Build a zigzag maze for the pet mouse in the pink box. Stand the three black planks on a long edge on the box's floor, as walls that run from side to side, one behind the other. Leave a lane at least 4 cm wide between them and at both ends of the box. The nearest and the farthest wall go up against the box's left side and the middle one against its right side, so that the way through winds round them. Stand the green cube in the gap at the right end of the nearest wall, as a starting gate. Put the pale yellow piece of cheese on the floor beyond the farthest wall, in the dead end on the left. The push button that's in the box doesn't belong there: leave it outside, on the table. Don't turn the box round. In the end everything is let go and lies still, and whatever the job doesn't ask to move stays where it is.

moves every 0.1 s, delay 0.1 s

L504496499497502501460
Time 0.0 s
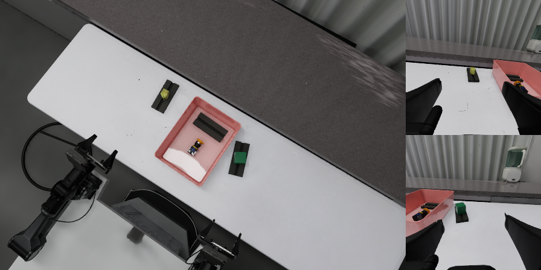C579 R521780223550511586587492451100 L406778299560507579580494440100

L508492499494504502460
L521482501485508504475
L533466502479511505494
L552457508474512507500
L566460513471512510500
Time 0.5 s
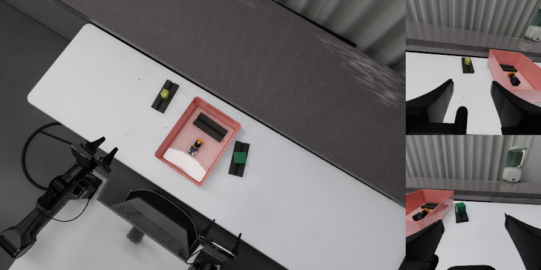C579 R521780223550511586587492451100 L413777299565528571575489435061

L578474516472509513500
L582485517475507515500
L583499514480503516500
L583508509483503516500
L575515503487500513500
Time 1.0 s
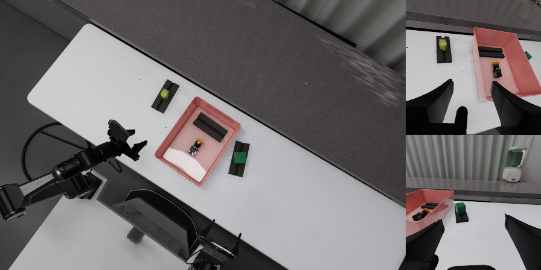C579 R521780223550511586587492451100 L448776305558570542571481433061

L566517501491500512500
L557518497494499511500
L552517495496499510500
L547519492497498510500
L544520491498497509500
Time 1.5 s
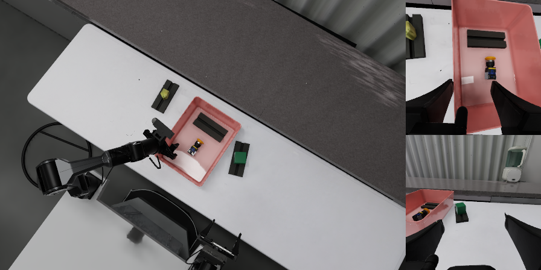C579 R521780223550511586587492451100 L471791304543584532574487434061

L540522489500497509500
L537522488501497509500
L527511490502497507500
L518498493503497504500
L508483499503498501500
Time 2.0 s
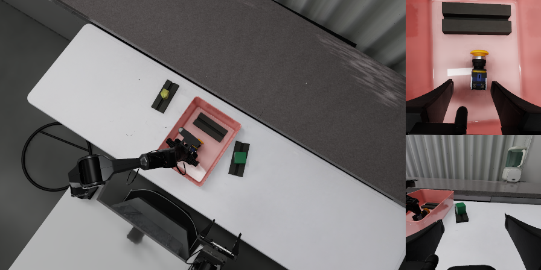C579 R521780223550511586587492451100 L486812298528591529576497435061

L503474502504498499500
L500469504504498498500
L500468504504498498500
L500469503503498498500
L500469503503498498500
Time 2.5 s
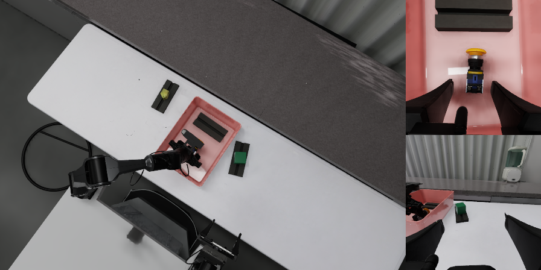C579 R521780223550511586587492451100 L488813298526592530577499436061

L499473503503499498500
L498480502502499498500
L498490501
L499497500
hold
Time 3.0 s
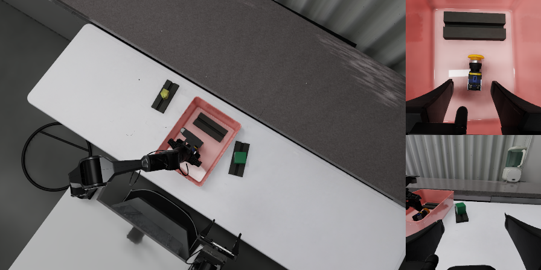C579 R521780223550511586587492451100 L488806298528590533577499437061

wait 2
L502506501500501500500
L503512501501502499500
L506523502501503499500
L508535503500503499500
L506537502
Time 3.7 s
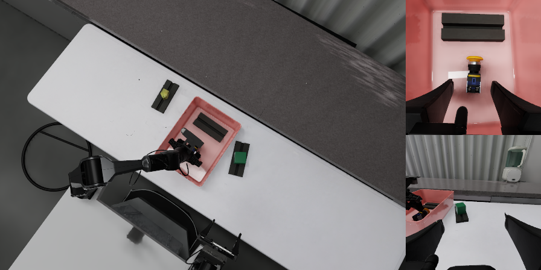C579 R521780223550511586587492451100 L489810298530589533576499435061

L504532503
L502523504
L501516504
L499511503
L498509502
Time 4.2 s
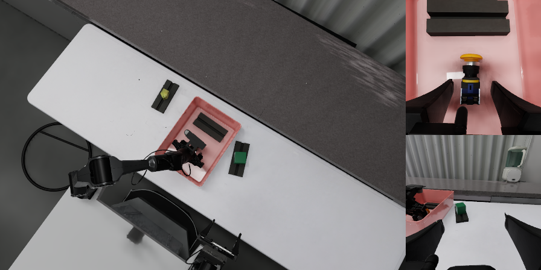C579 R521780223550511586587492451100 L491817299531589533575499434061

L498507502
L498507502
L497507502
L498507502
L498506501
L499504501
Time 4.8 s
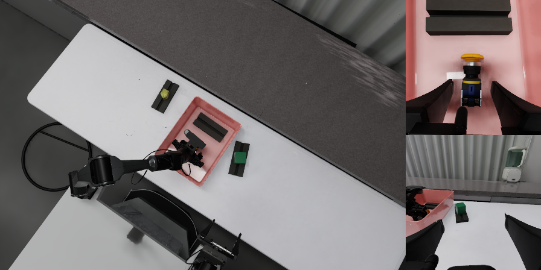C579 R521780223550511586587492451100 L491819299530590532575499434061

hold
hold
hold
hold
R500493502497499500460 L500500499500500500460
R499486504494498499460 L500500499500500500460
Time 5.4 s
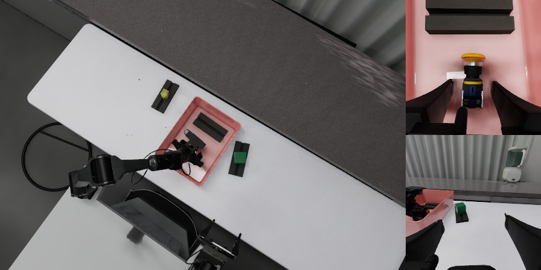C579 R521780223550511586587492451092 L491819299530590532575498434054

R500466515486494498460 L500500499500500500470
R500448526480491495469 L500500500500500500487
R503440544474486493482 L500500500500500500488
R506442558471483492495 L500500500500500500488
R507455571471480493500 L499494500
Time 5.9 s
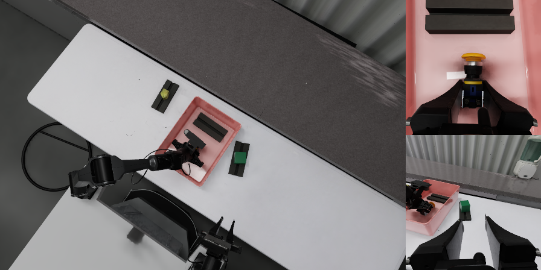C579 R521766233540534585591479465035 L490819299530590532575498434029

R505466577473478494500 L499488500
R502482581476477496500 L499480500
R499492582478477497500 L499472500
R494504580481476497500 L496456502500499498490
R490510577483475498500 L492444504500498497490
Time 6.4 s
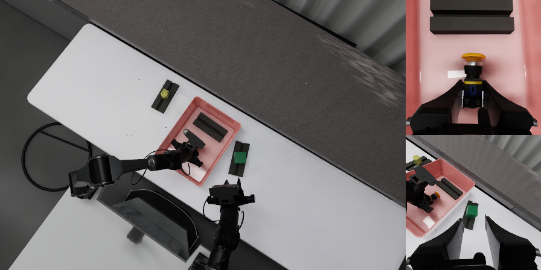C579 R525761268518566573595468505035 L489816299529590532576499434029

R485519572485474499500 L477435512500492495490
R481523567487474500500 L465432518501488494490
R476529559488474500500 L449442524501482494490
R473531553490474501500 L437455526500478495490
R470535544491473501500 L427476523499474498490
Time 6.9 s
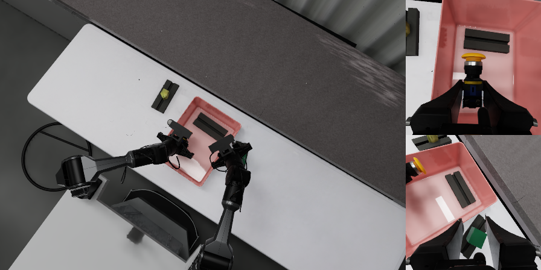C579 R521786304494584554584475548035 L475790307530588538586493449029

R469536537491473502500 L422491521498473500490
R470532526493474502500 L421507515497472502490
R471526518494476502500 L421518510497473503490
R476507508497481502500 L423528505497473505490
R481489502499486503500 L424534501497474506490
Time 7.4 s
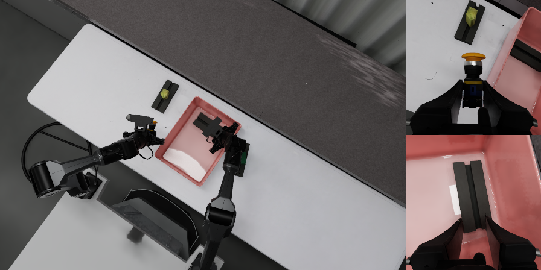C579 R513818317479591535565486574035 L442790313513589543599491487029

R485469498501491503500 L431541499497475506490
R488461496502494503500 L436546497498477507490
R489461493502495503500 L455548499499484506490
R489462492502496502500 L469549500499489505490
R489462492502496502500 L485546501500495504490
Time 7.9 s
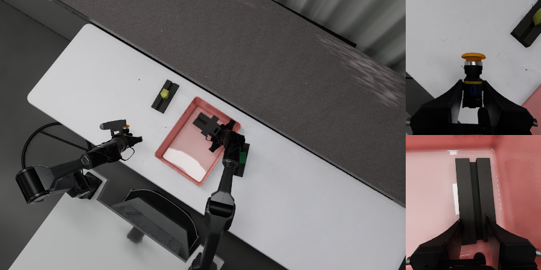C579 R512819318477591534562487577035 L418806312498590543598494517029

R489461493502496503500 L491546501499498505490
R490463493502497502500 L494539501499499506490
R493467495502498502500 L494532501499500506490
R497476498503499501500 L492523500499499506490
R499487499 L491518499498500506490
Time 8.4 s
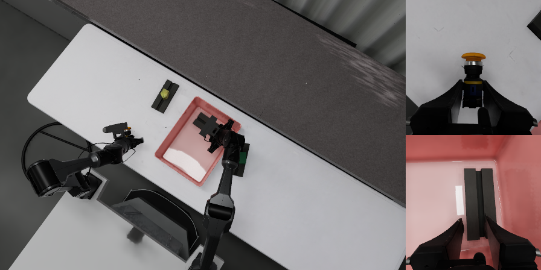C579 R509812317475591533560488579035 L419818313499590544598492518029

R500496500 L490513499498499507490
L489511499498499507490
R501502499 L488510499499499508490
R501502499 L488509499499499508490
L488509499498499508490
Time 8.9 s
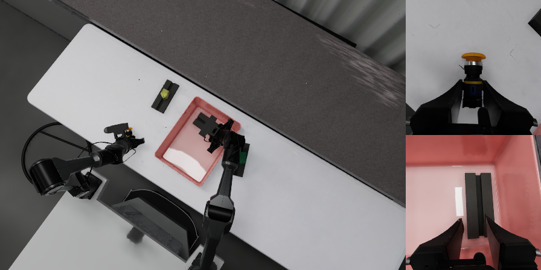C579 R509810317474590534560487579035 L419819313500590544598491517029

L488509498498499508490
R501499501 L489507499499499507490
R501499501 L492504499499499505490
L494503499499499503490
L495503499
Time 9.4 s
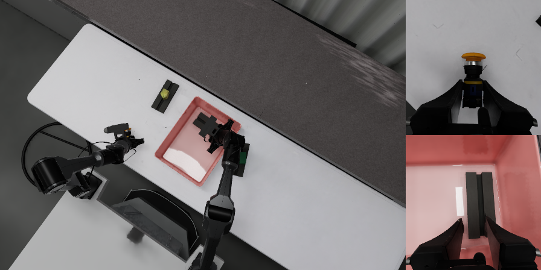C579 R509810316474590534560488579035 L418821313496590543598495518029

L495503499
L495503499
L496503499
L497502499
L497502498
L497502498
L497502498
L497502498
L497502498
L498502499
L498502499
L498502498
L498502498
L498502499
R499506502 L498502499500500501523
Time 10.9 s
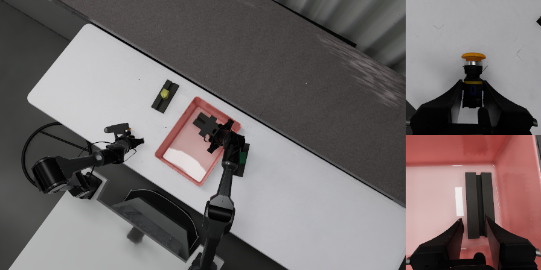C579 R509810316474590534560487579035 L418821313496590543598496518029

R498512503499499499500 L498502499500500501523
R496523504 L499500499500500500515
R494533505 L505495503501500497500
R494533506 L506489502502500497500
R494529504 L507484501502501497500
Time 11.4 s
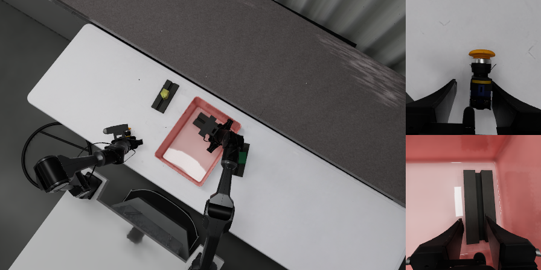C579 R508815318475590535560486579035 L415823312492591542598501519051

R495521503 L506478499
R496515502 L507475498
R496510501 L508473499501502499500
R497507500 L508473502502504500500
R497506499 L512475506503507499500
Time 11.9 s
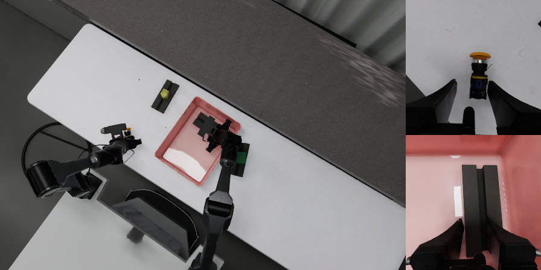C579 R508821319475590535560486579035 L415815311492590542598500519051

R497506499 L517477510504509498500
R497506499 L530479512503511493500
R497505499 L540479513501512489500
R497505499 L540484510499509487500
R498503499 L537490506498507487500
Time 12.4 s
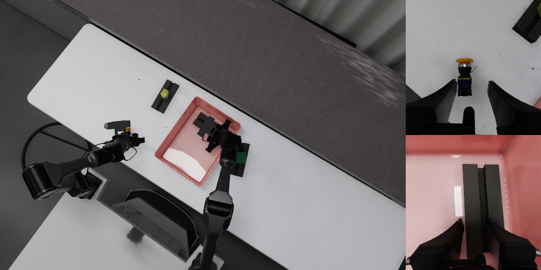C579 R507822319475591534559487579035 L424808314501590543600495507051

L526494504499505491500
L519495504501503493500
L516494505502503494500
L514494505502502494500
L514493505502502494500
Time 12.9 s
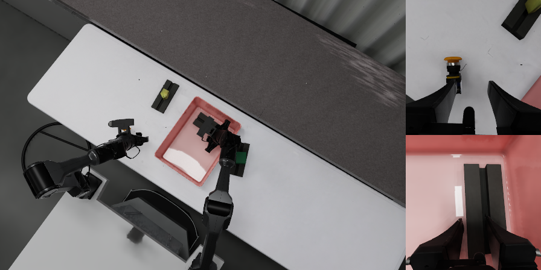C579 R507823319475591534559487580035 L426808313504592540600493506051

L514493505502502494500
L511494504502502495500
L507497503501502497500
L504498501
L502498501
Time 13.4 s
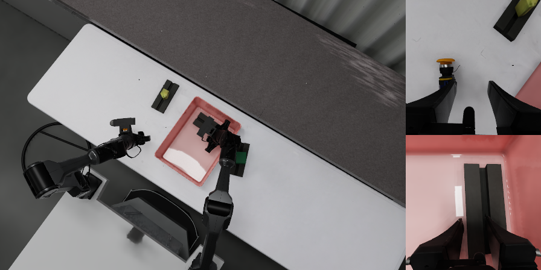C579 R507823319475591534559487580035 L430807315509591541599488504051

hold
hold
hold
R500500500500500501478 L506495503501499498493
R500500500500500501478 L511490506502499495493
